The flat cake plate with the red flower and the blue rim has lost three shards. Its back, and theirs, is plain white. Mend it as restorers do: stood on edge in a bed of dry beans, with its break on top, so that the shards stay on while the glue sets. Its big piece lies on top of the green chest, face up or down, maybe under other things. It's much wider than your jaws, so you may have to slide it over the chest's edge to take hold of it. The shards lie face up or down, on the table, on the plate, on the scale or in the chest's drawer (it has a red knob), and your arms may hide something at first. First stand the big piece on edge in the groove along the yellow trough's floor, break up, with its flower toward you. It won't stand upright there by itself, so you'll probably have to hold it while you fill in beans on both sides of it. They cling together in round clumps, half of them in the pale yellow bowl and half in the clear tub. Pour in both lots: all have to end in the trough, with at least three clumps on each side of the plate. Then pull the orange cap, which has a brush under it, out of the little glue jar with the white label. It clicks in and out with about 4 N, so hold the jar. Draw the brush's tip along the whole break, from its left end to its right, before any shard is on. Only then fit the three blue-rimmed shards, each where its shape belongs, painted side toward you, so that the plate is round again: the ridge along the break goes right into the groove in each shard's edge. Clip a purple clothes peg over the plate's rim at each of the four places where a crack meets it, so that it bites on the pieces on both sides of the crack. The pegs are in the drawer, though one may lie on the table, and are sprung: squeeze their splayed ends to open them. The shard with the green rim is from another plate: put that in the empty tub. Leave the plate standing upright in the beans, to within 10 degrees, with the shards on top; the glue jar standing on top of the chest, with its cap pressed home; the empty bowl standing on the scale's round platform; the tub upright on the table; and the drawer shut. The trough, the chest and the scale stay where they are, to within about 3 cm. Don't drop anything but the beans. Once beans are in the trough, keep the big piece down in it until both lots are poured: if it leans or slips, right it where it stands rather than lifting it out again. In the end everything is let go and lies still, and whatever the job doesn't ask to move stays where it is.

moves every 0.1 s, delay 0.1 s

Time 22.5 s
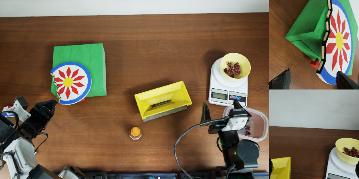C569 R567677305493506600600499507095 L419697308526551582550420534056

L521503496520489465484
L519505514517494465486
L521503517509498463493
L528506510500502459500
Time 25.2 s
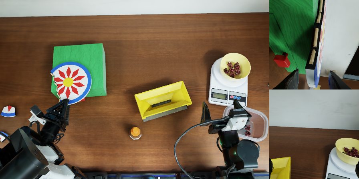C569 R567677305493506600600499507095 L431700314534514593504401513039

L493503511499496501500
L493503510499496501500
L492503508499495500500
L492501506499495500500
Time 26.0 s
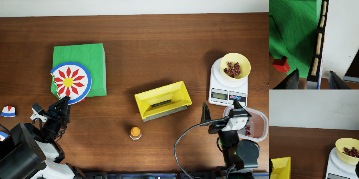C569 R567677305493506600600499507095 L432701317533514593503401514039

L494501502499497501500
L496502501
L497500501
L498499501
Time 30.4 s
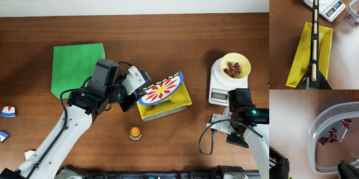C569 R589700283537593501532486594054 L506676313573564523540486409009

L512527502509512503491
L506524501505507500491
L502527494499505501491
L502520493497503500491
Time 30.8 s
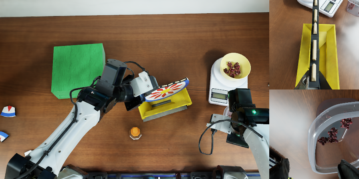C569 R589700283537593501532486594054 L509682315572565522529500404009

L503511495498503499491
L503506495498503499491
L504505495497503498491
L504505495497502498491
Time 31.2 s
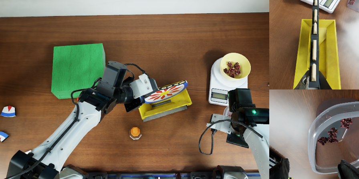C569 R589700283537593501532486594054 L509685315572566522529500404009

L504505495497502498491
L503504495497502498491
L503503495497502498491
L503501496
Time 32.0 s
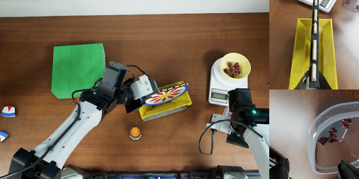C569 R589700283537593501532486594054 L509686313573566518527497404009

hold
hold
L500503500501500500491
L499506501501499499491
L499505500
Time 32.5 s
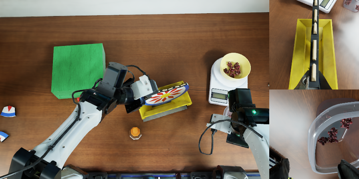C569 R589700283537593501532486594054 L509686313574565519527498404009

L498506500500499499491
L498506501501499498491
L497505501
L497506500
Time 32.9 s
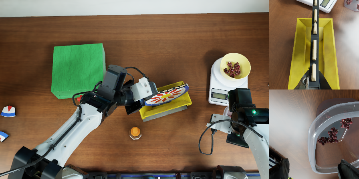C569 R589700283537593501532486594054 L510689313575564520526499404009

L497506501
L498505502
L497507502
L497508503
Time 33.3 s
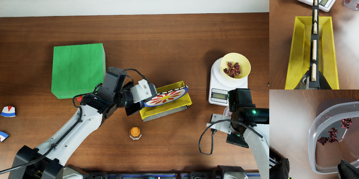C569 R589700283537593501532486594054 L510690313575563519526499403009

L497507502
L497508502
L497508503
L497507503
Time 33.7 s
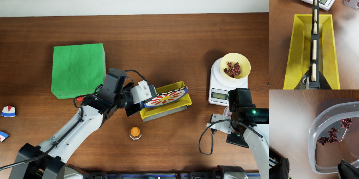C569 R589700283537593501532486594054 L510692313575563520526499403009

L497508502
L496510501
L496509501
L496508500
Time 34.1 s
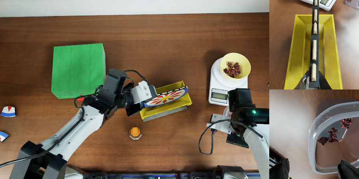C569 R589700283537593501532486594054 L510693313576562520526500403009

L496508500
L496508500
L496507500
L496507500
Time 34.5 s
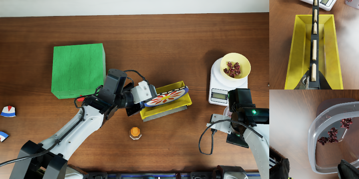C569 R589700283537593501532486594054 L510694313576562521526500403009

L496507499
L497505499
L497505499
L497505499
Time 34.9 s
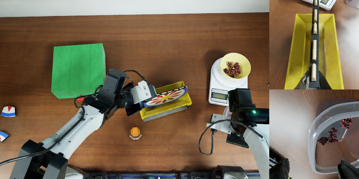C569 R589700283537593501532486594054 L510694313576562520526500404009

L497505499
L498505499
L498504499
L498504499
L498504499
L500500500500500500491
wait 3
R504503501
R507506502
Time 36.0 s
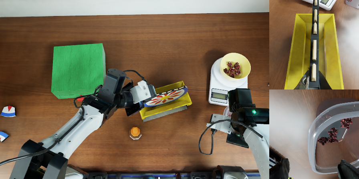C569 R589700283537593501532486594054 L510694313576562520526499404009

R511513503
R511518503
R509520498497498501500
R504520495496497501500
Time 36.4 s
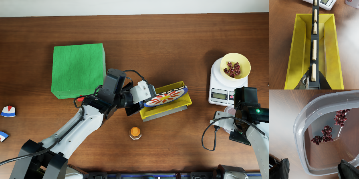C569 R593702286537593503534483593054 L510694313576562520526499404009

R501519495497497501500
R499519495497498501500
R499517494497499501500
R499516494497499501500
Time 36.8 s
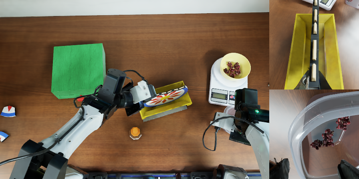C569 R594706286537593503532484593054 L510694313576562520526499404009

R499515494497499501500
R499516495497499501500
R499515495497499501500
R499512494
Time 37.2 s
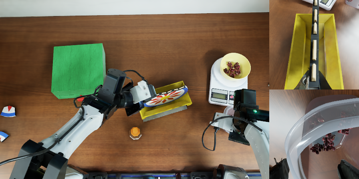C569 R594709286537593503532484593054 L510694313576562520526499404009

R498509493
R498508494
R498508494
R498508494
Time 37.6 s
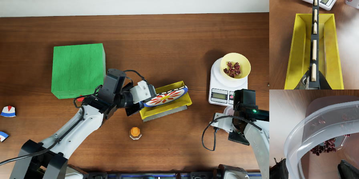C569 R594709286537593502532485594054 L510694313576562520526499404009

R498506495
R499503498
hold
hold
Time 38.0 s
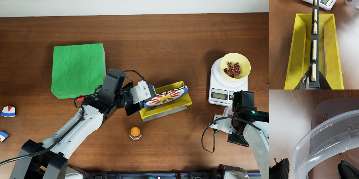C569 R594711285536593501532487594054 L510694313576562520526499404009

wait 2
R500500500500500500460
R500500500500500500460
R500500500500500500468
R500500500501500500485
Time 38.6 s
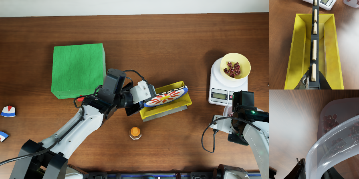C569 R594711285536593501532487594015 L510694313576562520526499404009

R500500499500500500487
R500500499500500500487
R500500499500500500487
R500495499
R500489499
R500476501
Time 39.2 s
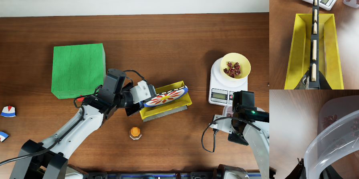C569 R594711285537593501532487594014 L510694313576562520526499404009

R501463503
R503463511505500499490
R504468516508500498490
R500476518508502499490
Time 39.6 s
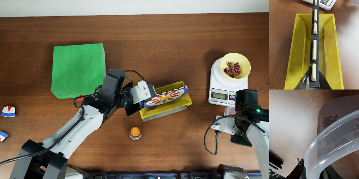C569 R593705282535594497532491594014 L510694313576562520526499404009

R496479522508503499490
R485472542512509500490
R475467557515513502490
R469463567518518503490
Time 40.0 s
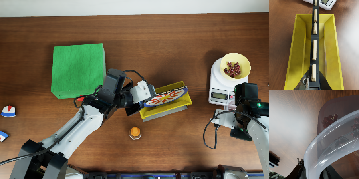C569 R591699289534594501533487593014 L510694313576562520526499404009

R466462567519522505490
R463464566520525507490
R460466565521527509490
R456468561521529512490
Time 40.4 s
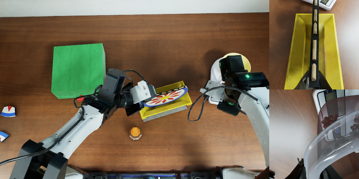C569 R580690310530595510548476584014 L510694313576562520526499404009

R452470559522532515490
R447472556522535519490
R443474554522538522490
R440475552520539526490
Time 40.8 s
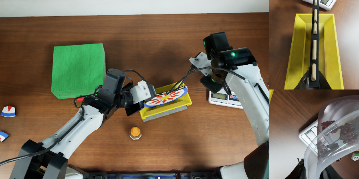C569 R565682328521595522573470562014 L510694313576562520526499404009

R438475553519540528490
R437474554517540531490
R437474554515540533490
R437477548512539535490
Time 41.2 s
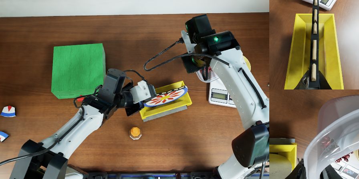C569 R547677344506594533595485527014 L510694313576562520526499404009

R436479543509538536490
R438492518504537539490
R440503498501537542490
R454510481496531536490
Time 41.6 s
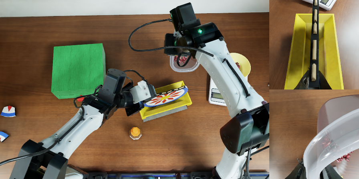C569 R529677356487589544598518493014 L510694313576562520526499404009

R466503475494525530490
R479486486499517520490
R488477494502511513490
R492476498503506508490
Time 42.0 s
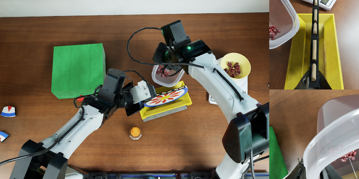C569 R520685350475587542586540469014 L510694313576562520526499404009

R493478499504503505490
R494479500504502504490
R494479500505501503490
R495481500504501503490
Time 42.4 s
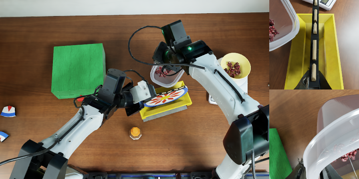C569 R519683350474586543584542466014 L510694313576562520526499404009

R496486501503500502490
R498493502
R498496503
R499496503
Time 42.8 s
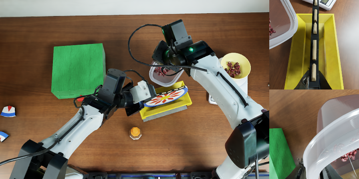C569 R518680349472585545583545466014 L510694313576562520526499404009

R499496503
R499497503
R499498502
hold
hold
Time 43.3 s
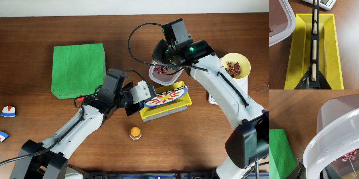C569 R518679350472584546583546467014 L510694313576562520526499404009

hold
R500502500
R500502500
R500502500
R500502500
R500502500
R500502500
hold
R500502500
R504500498505501499490
R507498496510502499490
R511495484515502500490
R514489475518501501490
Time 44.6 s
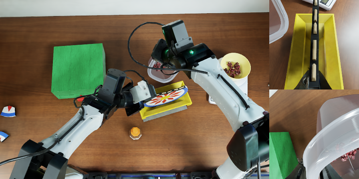C569 R517678350469578555581551472014 L510694313576562520526499404009

R516486471521500502490
R516487471523500502490
R516496471520500500490
R515503473516501499490
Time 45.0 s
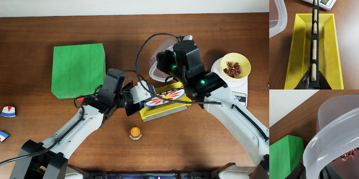C569 R519670344464559572577563488014 L510694313576562520526499404009

R514507476514502499490
R514507478513502499490
R513507479512502499490
R513507481511502499490
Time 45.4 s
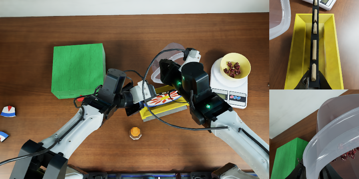C569 R521668337461542582574567501014 L510694313576562520526499404009

R512508481511502500490
R512509481511502500490
R513509479512502500490
R513510478514503500490
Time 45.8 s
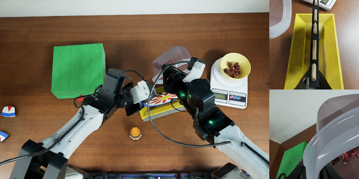C569 R523666332459526588571570512014 L510694313576562520526499404009

R514511476515503501490
R514515475515503501490
R513527478511503498490
R511536483506503495490
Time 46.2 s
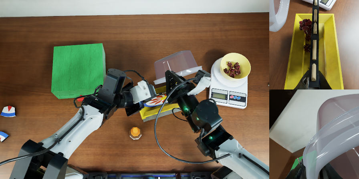C569 R525663325459501591565571529014 L510694313576562520526499404009

R509542488501503493490
R508538491499503494490
R507529491500502495490
R505515490501500499490
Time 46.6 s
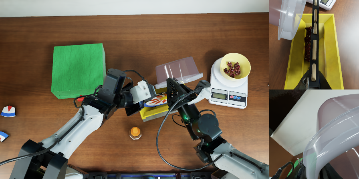C569 R526667321460492591565568534014 L510694313576562520526499404009

R503506489500498502490
R503507491
R503509492
R503513493497499500490
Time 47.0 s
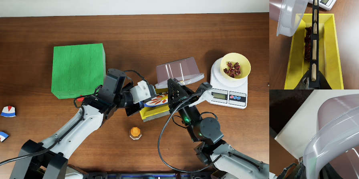C569 R526665320460488591563568537014 L510694313576562520526499404009

R503515494496499499490
R503515494496499499490
R502515494496499499490
R502512495497499499490
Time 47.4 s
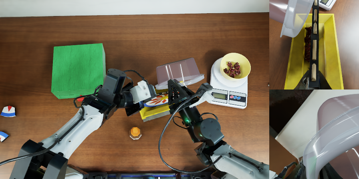C569 R527666319459488591563569537014 L510694313576562520526499404009

R501507497
R501503499
hold
hold
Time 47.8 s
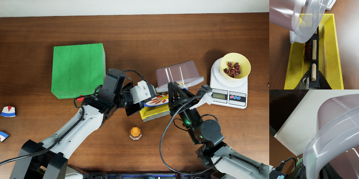C569 R527668318458490590562569536014 L510694313576562520526499404009

hold
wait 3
R499499504497501499490
R497497508494500498490
R495484519489501498490
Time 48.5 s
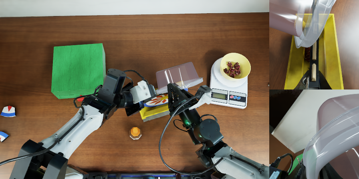C569 R527671318458495591564569533014 L510694313576562520526499403009

R492477527485500497490
R491469530485500498490
R490461531486500500490
R491462526491500502490
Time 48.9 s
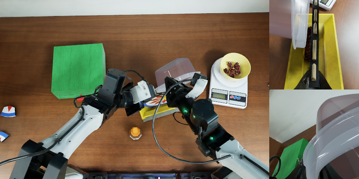C569 R525671325459523589571568515014 L510694313576562520526499403009

R492470522495500502490
R495483514
R497488510
R508482511501502490490
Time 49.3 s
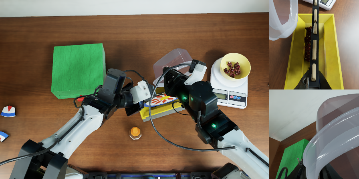C569 R523666329459530586572569510014 L510694313576562520526499403009

R518474513502504478490
R531469510504502464490
R541467507505501453490
R550482493503497447490
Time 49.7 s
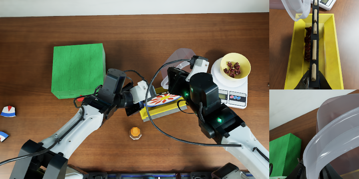C569 R529665329468547582586550504014 L510694313576562520526499403009

R555496481501495444490
R561513470495492442490
R563524468490490442490
R560523470487485447490
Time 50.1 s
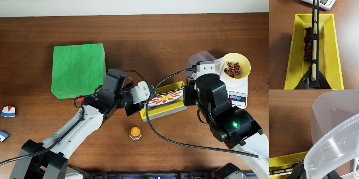C569 R544668319492566575599499511013 L510694313576562520526500403009

R560524467483483450490
R558527465478479454490
R556528465474477457490
R555529464471473462490
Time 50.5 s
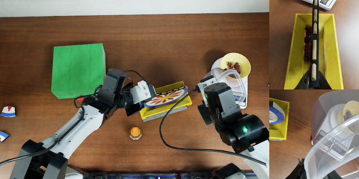C569 R563678306516580558585459533013 L510694313576562520526499404009

R554530463468471466490
R553530461465468472490
R551531461461465477490
R550533460459462484490
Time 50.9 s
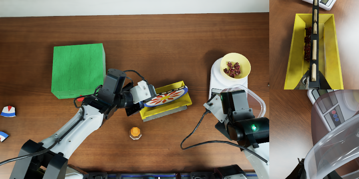C569 R581689292533589532560454566013 L510694313576562520526499404009

R549534459456460489490
R532525470466467494490
R516514485478474498490
R506506496489483499490
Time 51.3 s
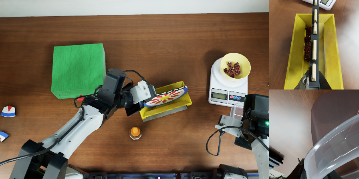C569 R595698280536593507534480592013 L510694313576562520526499404009

R504503500494490500490
R502508501496494500490
R502513501497497500490
R502525500497498500490
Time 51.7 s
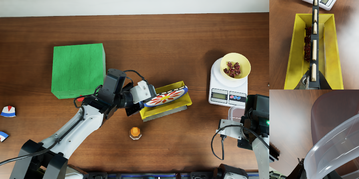C569 R595699280536593506525485596013 L510694313576562520526499404009

R501533499498498500490
R501529497497499500490
R501521496496499500490
R501513497496499500490
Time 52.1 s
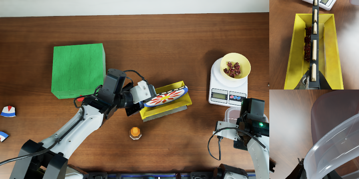C569 R596707281537593507524483596013 L510694313576562520526499404009

R500510495496499501490
R499509494496499501490
R499509494496499501490
R499509494495499501490
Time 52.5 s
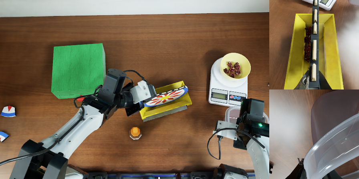C569 R596708281538592508524481595013 L510694313576562520526499404009

R499509494495499502490
R499509494495499502490
R499509494495499501490
R499509494496499501538
R499509494496499501538
R499507496496499501525
